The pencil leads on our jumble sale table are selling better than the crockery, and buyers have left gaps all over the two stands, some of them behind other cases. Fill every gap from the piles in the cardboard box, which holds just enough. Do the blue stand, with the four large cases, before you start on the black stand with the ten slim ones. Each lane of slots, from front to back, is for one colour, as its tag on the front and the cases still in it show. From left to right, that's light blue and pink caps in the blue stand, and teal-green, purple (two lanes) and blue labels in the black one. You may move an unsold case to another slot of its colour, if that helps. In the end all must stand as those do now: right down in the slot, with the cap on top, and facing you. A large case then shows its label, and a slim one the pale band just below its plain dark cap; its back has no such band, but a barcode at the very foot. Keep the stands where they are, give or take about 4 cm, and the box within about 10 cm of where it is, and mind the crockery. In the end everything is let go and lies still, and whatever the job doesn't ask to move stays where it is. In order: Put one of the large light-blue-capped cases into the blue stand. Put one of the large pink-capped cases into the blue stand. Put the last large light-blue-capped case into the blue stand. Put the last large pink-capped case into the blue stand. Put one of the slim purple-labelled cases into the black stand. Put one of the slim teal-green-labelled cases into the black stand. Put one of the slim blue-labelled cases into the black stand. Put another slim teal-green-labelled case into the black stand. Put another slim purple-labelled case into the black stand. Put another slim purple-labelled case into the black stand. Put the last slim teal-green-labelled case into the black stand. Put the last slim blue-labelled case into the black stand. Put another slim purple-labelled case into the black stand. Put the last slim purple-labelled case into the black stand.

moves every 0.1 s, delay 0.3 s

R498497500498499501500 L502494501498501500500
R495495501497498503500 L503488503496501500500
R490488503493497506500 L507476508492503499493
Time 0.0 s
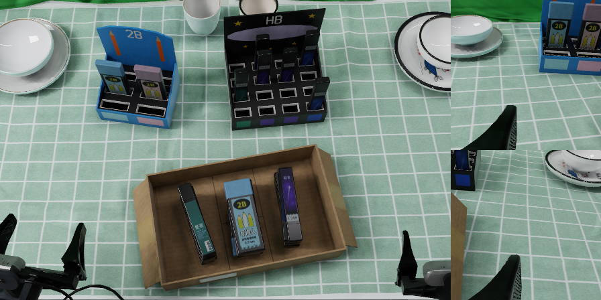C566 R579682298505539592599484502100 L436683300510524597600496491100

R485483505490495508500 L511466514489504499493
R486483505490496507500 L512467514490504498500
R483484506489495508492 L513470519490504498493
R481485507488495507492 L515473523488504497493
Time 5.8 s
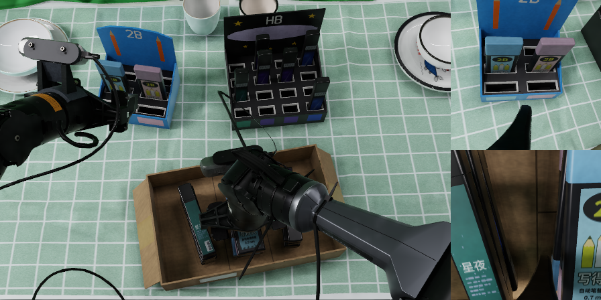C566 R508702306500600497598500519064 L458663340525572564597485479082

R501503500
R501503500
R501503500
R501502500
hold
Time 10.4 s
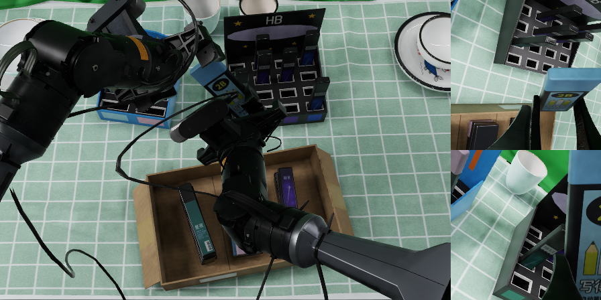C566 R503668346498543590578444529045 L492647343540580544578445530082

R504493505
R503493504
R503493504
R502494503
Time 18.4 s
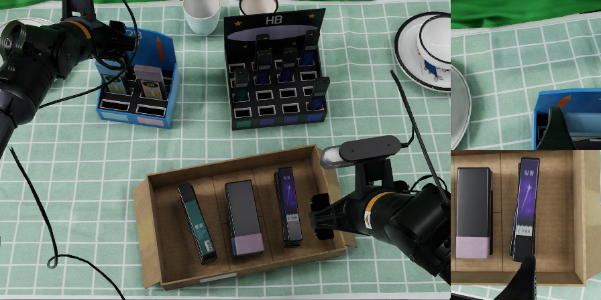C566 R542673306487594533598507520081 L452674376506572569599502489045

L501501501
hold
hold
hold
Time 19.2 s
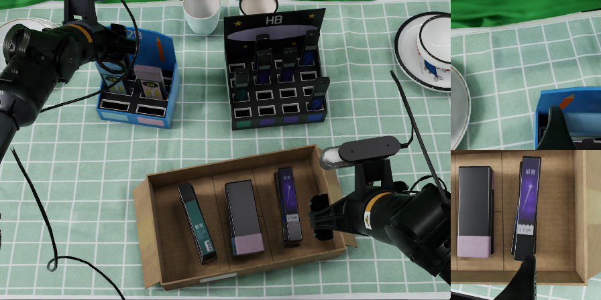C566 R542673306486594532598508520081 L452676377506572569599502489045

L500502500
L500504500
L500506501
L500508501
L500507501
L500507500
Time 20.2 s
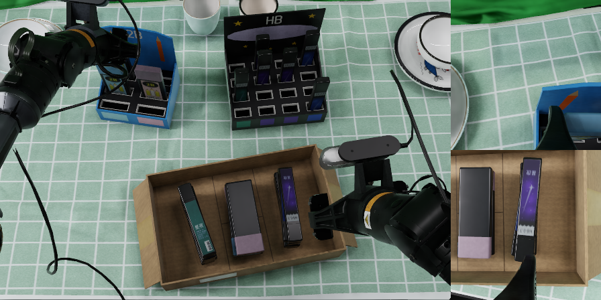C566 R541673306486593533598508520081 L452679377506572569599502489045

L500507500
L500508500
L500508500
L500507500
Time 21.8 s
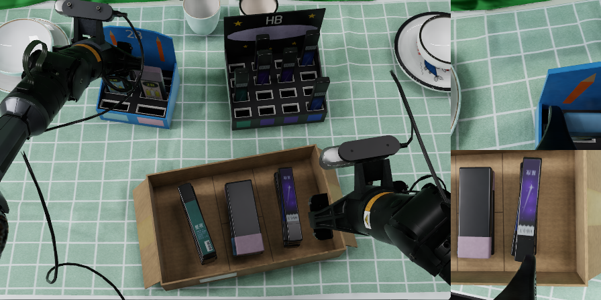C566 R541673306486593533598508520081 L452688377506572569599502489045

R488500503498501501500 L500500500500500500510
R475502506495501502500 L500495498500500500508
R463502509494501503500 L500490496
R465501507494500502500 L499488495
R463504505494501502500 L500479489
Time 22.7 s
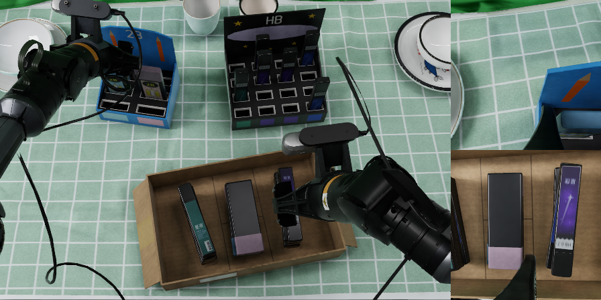C566 R528676310485596524598510518081 L451684375506572570599502489055

R473507497495501500500 L508471475498502496500
R468509497494501500500 L510466469497503495500
R476506496495501500500 L509474475498503496500
R484503496497501500500 L510481470497504496511
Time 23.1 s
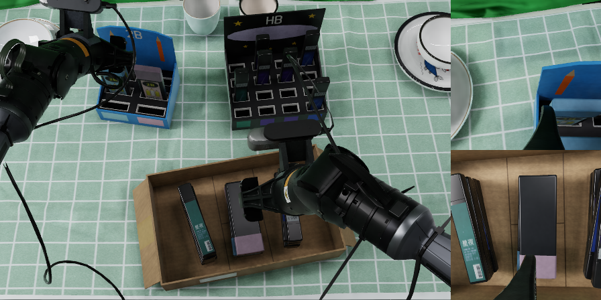C566 R518680311485597519598512517081 L451675371506571570599501490055

R489502496498501499500 L511483465497504496511
R489502496498500499500 L512484458496505495506
R492501496 L510488466497505496500
R495499496 L510495469497505496514
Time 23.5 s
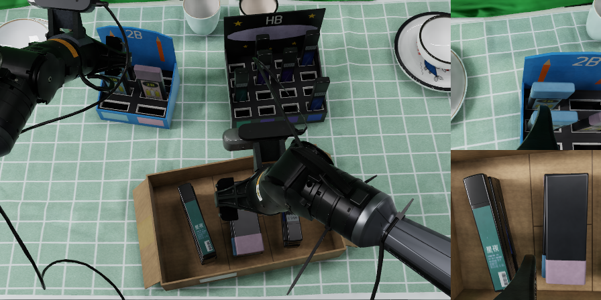C566 R511683311485598515598513515081 L453666363511571569599497488062

R498497496 L510500471497505497514
R498497496 L510502471497504497507
R499497497 L509501474497504497500
R499497497 L507500478498503497500
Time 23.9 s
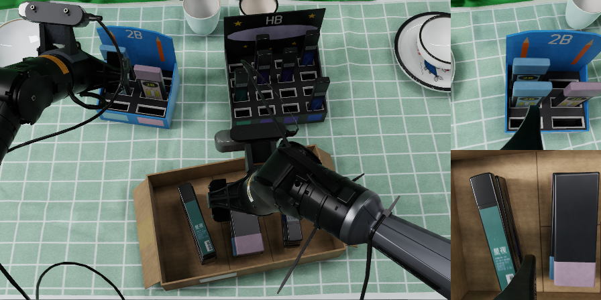C566 R509684311486598514598512515081 L455662353516572568598492485075

R499498497 L507500481498503497500
R500499498 L506501486498503498500
L506501488498503499500
L505502488498503499500
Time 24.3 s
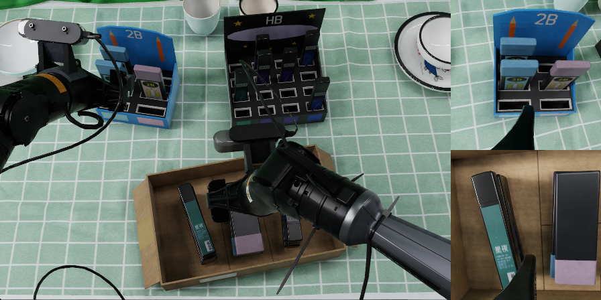C566 R508683310486598514598512515081 L457662347520572567598489483078

L505503486498503499500
L506503485498503498500
L506502488498503498500
L505501491
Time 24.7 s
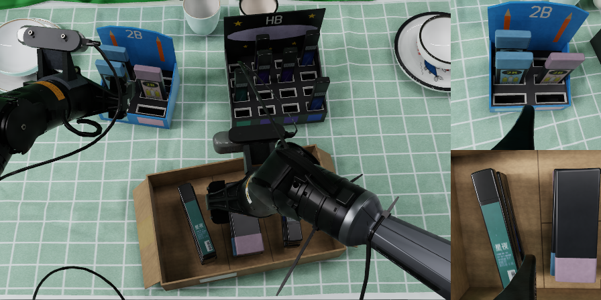C566 R508683310486598513598512515081 L457662344522572566598488482078

L505500494
L504500494
L503500495
L503500495
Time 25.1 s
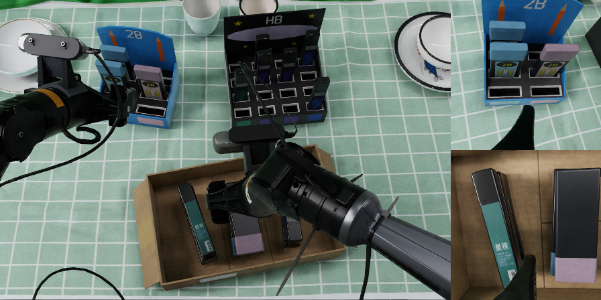C566 R508683310486598513598512515081 L458663342523572565597486481078

L503501496
L502501497
L501501498
hold
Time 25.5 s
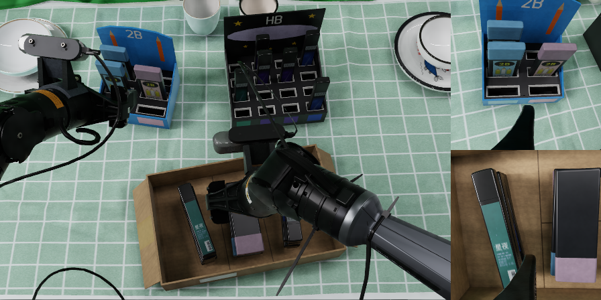C566 R508683310486598513598512515081 L458662341524572565597486480078

hold
hold
hold
R498505503498500499494
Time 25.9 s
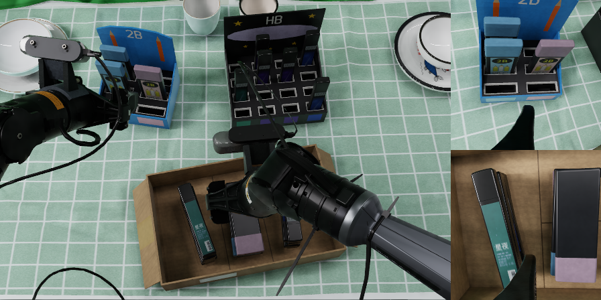C566 R508683310486598513598512515081 L459663340525573564597485479078

R497510505497500497494
R496523511493500494486
R497535516491499491489
R499533514492499492494
R500536512492499492500
R500539510492499493500
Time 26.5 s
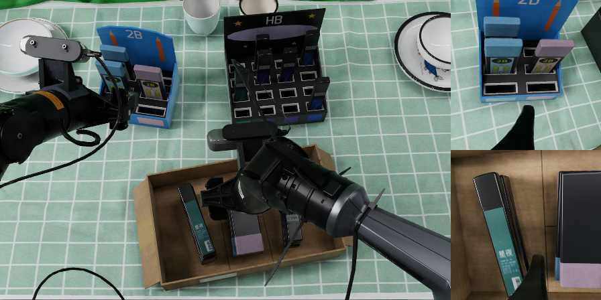C566 R506687312489599510598510515068 L459663340525573564597485479078

R501537507493499494500
R502532504495500496500
R501522503498500498500
R501517503
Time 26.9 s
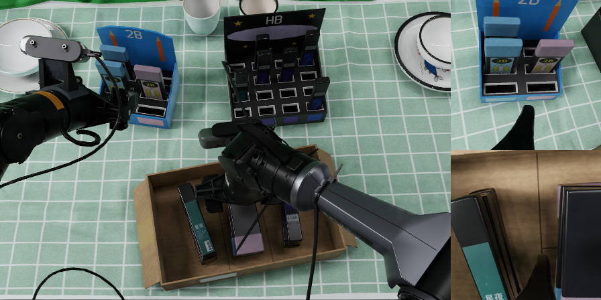C566 R506698315497600501599503515065 L459663340525573564597485479078

R501512502
R502509501
R502507501
R502506501
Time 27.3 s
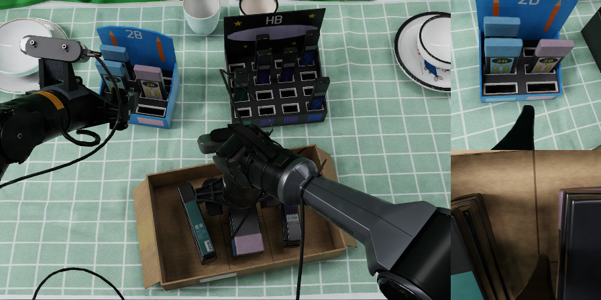C566 R506704316499600498599501515065 L459663340525573564597485479078

R502506501
R502506501
R502505500
R502504500
R501502500499500500460
R500501500500500500460
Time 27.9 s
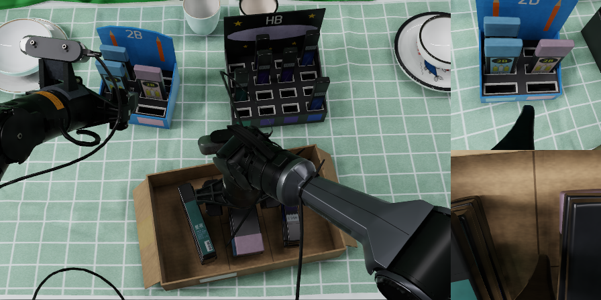C566 R506706316500600498599501515065 L459663340525573564597485479078

R500500500500500500460
R500499500500500500460
R500499500500500500460
R500500500500500500460
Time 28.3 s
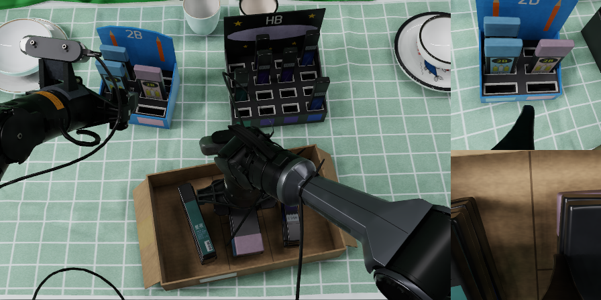C566 R506706316500600498599500515045 L459663340525573564597485479078

R500493500
R500486500
R501472496501501503490 L503494497502502501500
R501460493503502507490 L505489494503504501500
R501460493504502508490 L505488494503504501500
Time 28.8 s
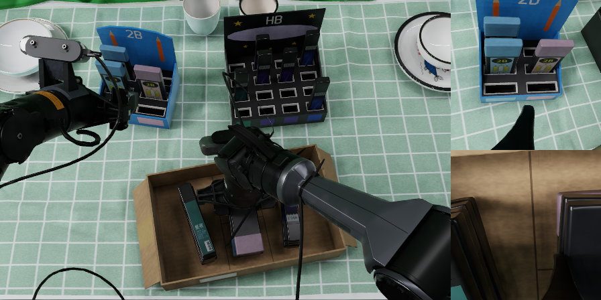C566 R506706316500600498599500515045 L459663340525573564597485479078

R505467482499505509490 L507480488504507502500
R509475470493509510490 L511471482506511502500
R509480469491509510490 L511470483506511501500
R508482467490509510490 L512469479507513501500
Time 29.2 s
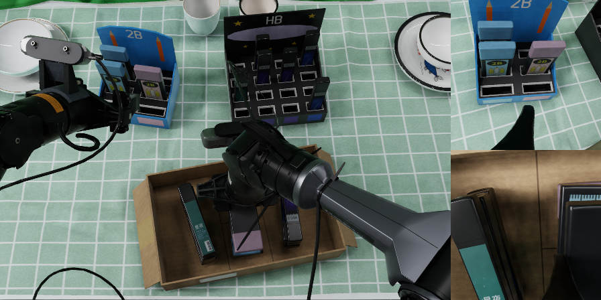C566 R506697315493600501599507514045 L460660339526572565596487476078

R507482466490509510490 L513470475508514502500
R507483468490509510490 L513471474508515502500
R505483467489510511490 L513472470509516502500
R503483465488511512490 L513474467509518502500
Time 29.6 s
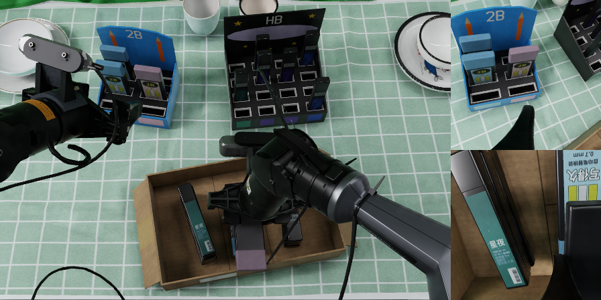C566 R508691305482598493598518504045 L463652332533568565592490463078

R502485471489509510490 L511479472508515502500
R499485471489510511490 L512484469508516502500
R497484471488510513490 L512486465509517503500
R497486477490508510490 L509491472507514502500
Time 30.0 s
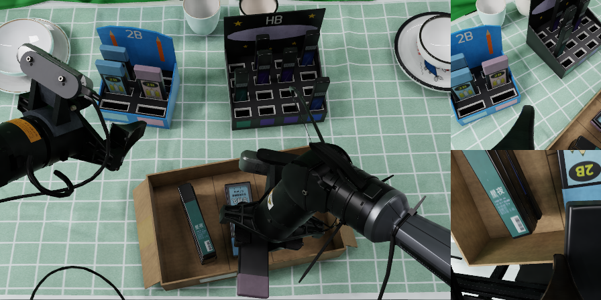C566 R510687295470594484595529490045 L466644323544563565584497446078

R494485479489509512490 L510495469508516502500
R491483479488510513490 L511497465509518502500
R488481479487513516490 L512500459512520503500
R486479481487513517490 L512502457513522502500
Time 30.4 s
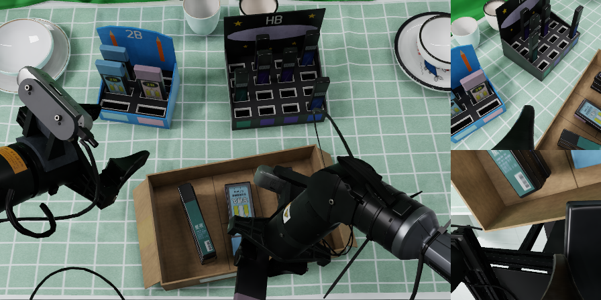C566 R510684287458588476590537476045 L469639313553558562574505432078

R484478487487514517490 L512507458514521502500
R483477493487515517490 L512511459514521501500
R482477499488515517490 L511516461515520500500
R482477503488516517490 L510519463517519499500
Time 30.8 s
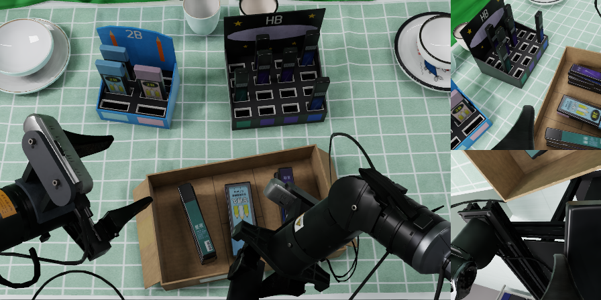C566 R507680280442576470579544458045 L472640300565551556557517419078

R487482503493511513490 L507513476512513498500
R488482507493511512490 L506515481512510497500
R488482510493512512490 L505518482512509497500
R491484509494510511490 L504517487510507498500
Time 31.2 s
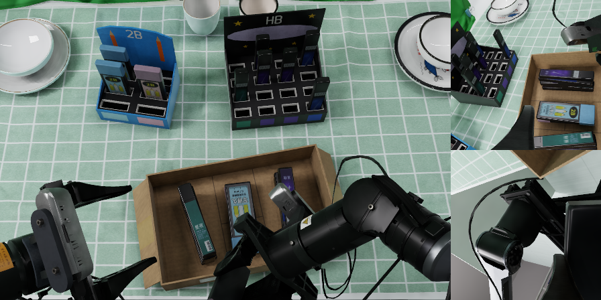C566 R501675279426561472563548438045 L475645287577543547536532412078

R491484513493511511490 L503511491508505498500
R491484515493512511490 L502507495506503498500
R492486514494511510490 L501505497504502498500
R493489514494510508490 L501502500
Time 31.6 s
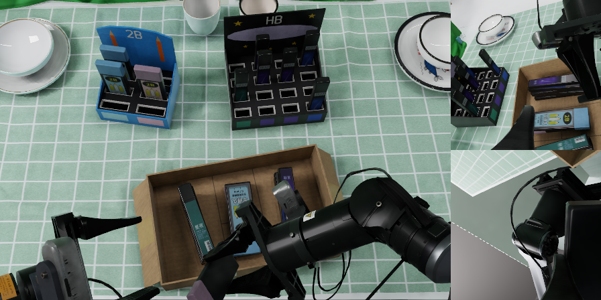C566 R498671282417551478549548427045 L476652281583536544528542414078

R495491513495508507490 L500500501
R496493512496507506490
R496494510496506505490
R496495509496506504490
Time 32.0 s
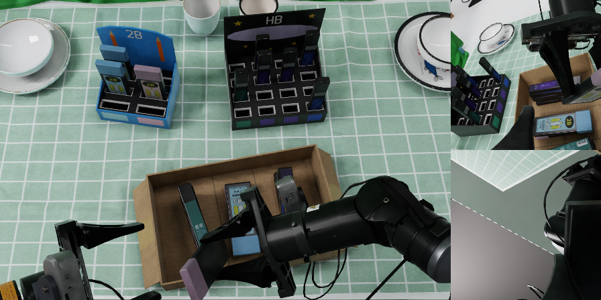C566 R496667286410541485535547419045 L477653280584532543526546415078

R497496506497504503490
R498496506498504503490
R498496507497504503490
R499497506498503503490
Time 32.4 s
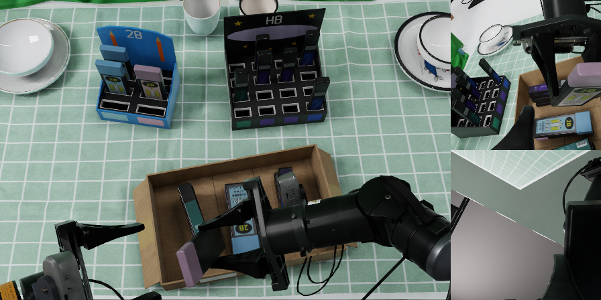C566 R494666290408537490527546415045 L477653280584532543526546415078

R499497504498502502490
R499498502
R499498500
R499498500
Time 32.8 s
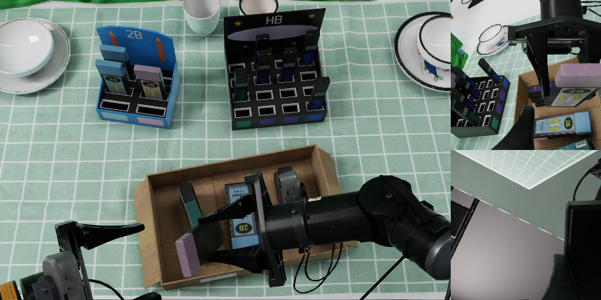C566 R494666291406535493523544413045 L477653280584532543526546415078

R499498500
R499498500
hold
hold
L501501500
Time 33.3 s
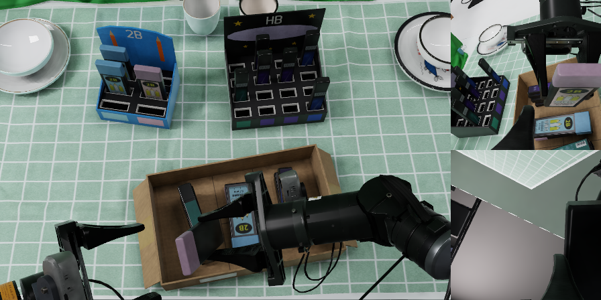C566 R494665292406534494522544413045 L477653280584532543526546415078

L502501500
L505500502
L506500505
L511500508501497500487
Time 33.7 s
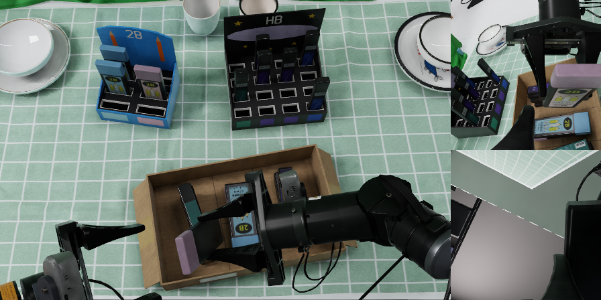C566 R494665292406534494522544413045 L477653280585532542526545415078

L514499510501497499487
L519497511502497498489
L521496511502497498495
L519496510502498498500
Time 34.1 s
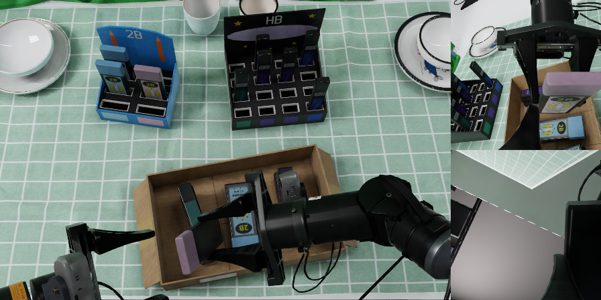C566 R494665292406534494522544413045 L480654279585533540524544413070

L516495509502498498500
L513494507503499498500
L511493506503499497500
L508492505503499497500
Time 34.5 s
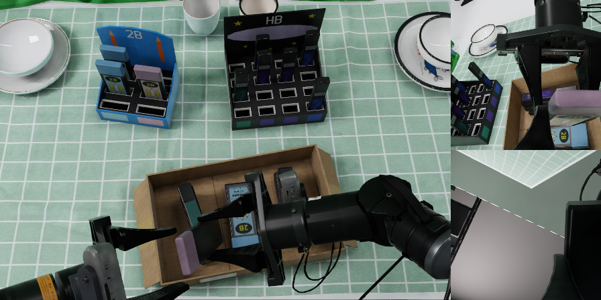C566 R494665292406534494522543413045 L486656282584534542525543413062

L505491503503500497500
L503492502503500498500
L503492502503500498500
L503492501503500498500
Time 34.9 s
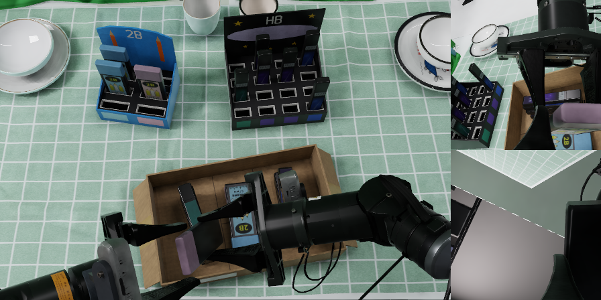C566 R494665292406534494522543413045 L488656283584534543526543414062

L503491501503500498500
L502492501502500498460
L501494501501500498460
L501496501500500499460
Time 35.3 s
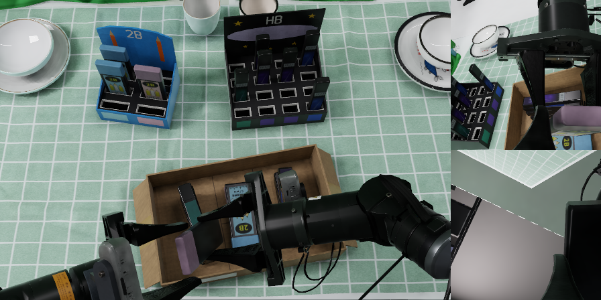C566 R494665292406534494522543413045 L489656283584533543527543414062

L501497501500500499460
L501497500500500499460
L500497500500500499460
L500497500
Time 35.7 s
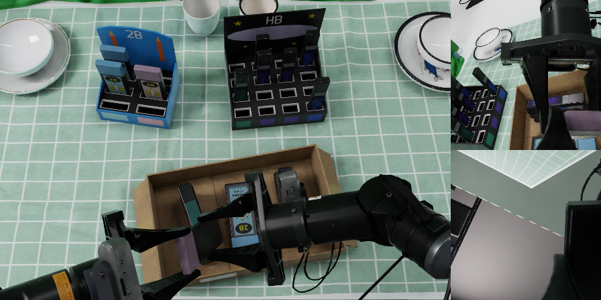C566 R494665292406534494522544413045 L489655284584532543527545415045

L500498500
R500500500500500500518 L500498500
R500500500500500500518 L500497500
R500500500500500500515 L500498500
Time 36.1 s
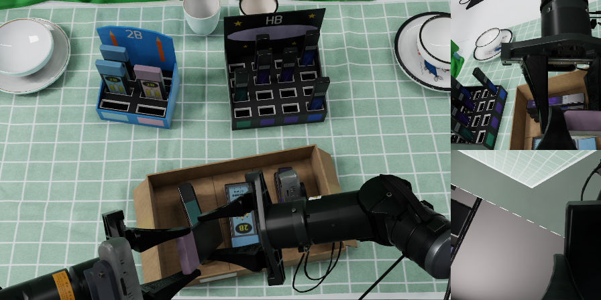C566 R494665292406534494522544413045 L489655284584532543527545415045

hold
L499504500
L499504500
L499503500
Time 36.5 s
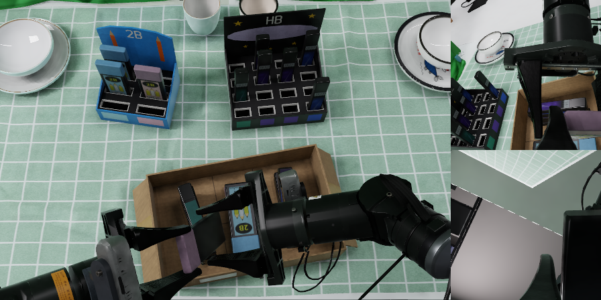C566 R494665292406534494521543413061 L489653284585531543528544415045

R506499500 L499503500
R512496500 L499503500
R522493493503497498500 L501500505498498501490
R529491485505493495500 L504495510497496502490
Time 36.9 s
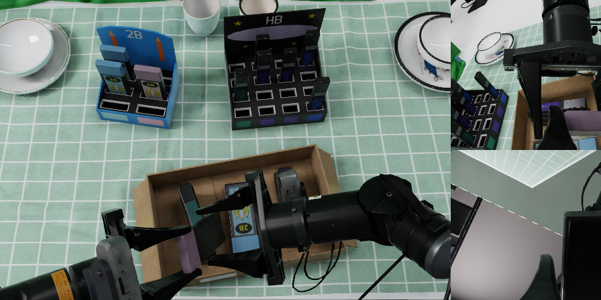C566 R494665292406534494521543412061 L489653284585530543527545415045

R525496476508489491500 L508488522493493502490
R517501471509488488500 L510482532491490503490
R510502476509489490500 L508483530492490502490
R509502480510491490500 L507485531491490502490
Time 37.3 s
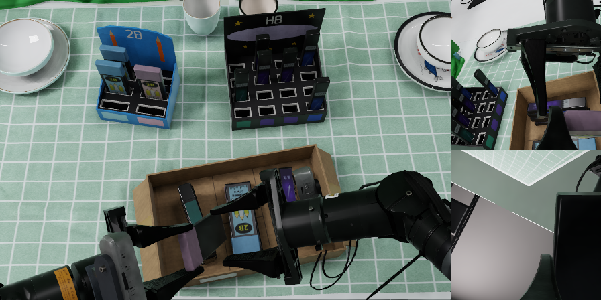C566 R500662290407536491526545415061 L490653285584532544529542414045

R510503482510491491500 L506487535490488502490
R510503482511491490500 L506487539490487503490
R512504485512491490500 L504487541489486502490
R513504488513492490500 L502490543490486503490
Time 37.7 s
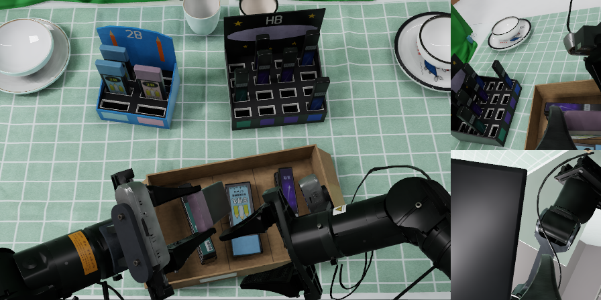C566 R503663283413547484540548422061 L493647295578538550538535415045

R513504490513492490500 L500490541490486502490
R514504493514493490500 L498492542491485502490
R515505496514493490500 L495494543491485502490
R515505498514494490500 L493495542491485502490
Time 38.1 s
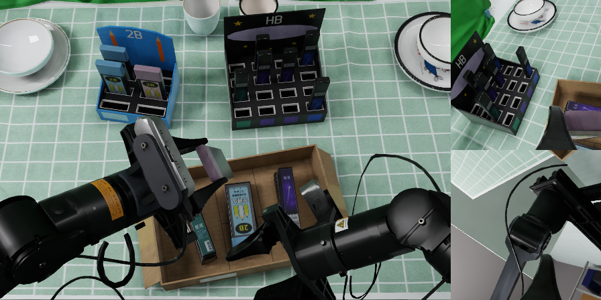C566 R507664279420557482553552433061 L496644309568546557551526418045

R515504501514494490500 L491497542491485502490
R516504504515495490500 L489498543491484501490
R516503505515495491500 L488499542492484501490
R517503508516495491505 L486499541493484501490
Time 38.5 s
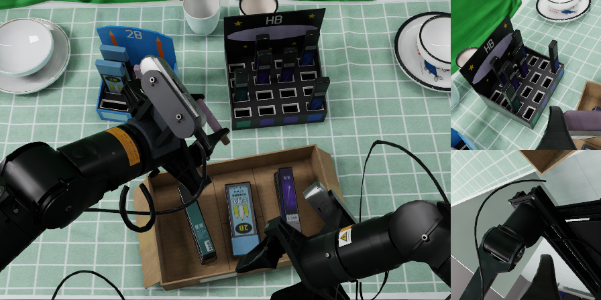C566 R511666277428568484563554444061 L495642323558553562563519425045

R517503510516495491505 L484500541493483501490
R516503511516495491500 L483500540493484501490
R516502513516495491500 L480502540493483500490
R516502515516495491500 L477503539493483500490
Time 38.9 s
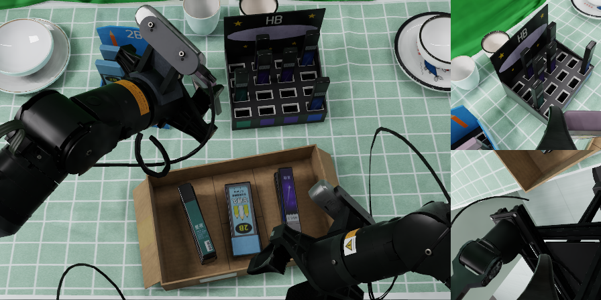C566 R516667279436577490572554456064 L493641336547558566575513436045

R516501516516496491500 L477503537494483500490
R516501517516495491505 L475504536494483500490
R517500519517494491505 L473505536495483500490
R516499520516494491500 L473505534495483500490
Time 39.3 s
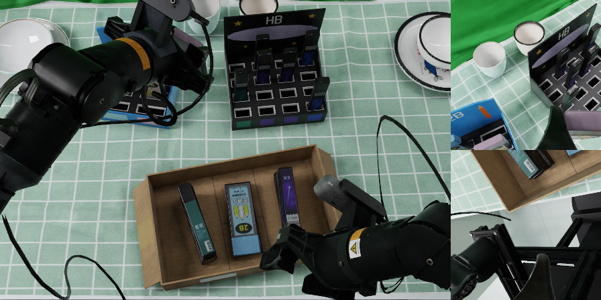C566 R521669282445584497580551468066 L488642350535563569586508450045

R516499521517494491500 L471506533495483500490
R516499522517494490500 L469506532495482500490
R516500522516494490500 L469506530495483500490
R516499525516493490506 L473517525496485500490
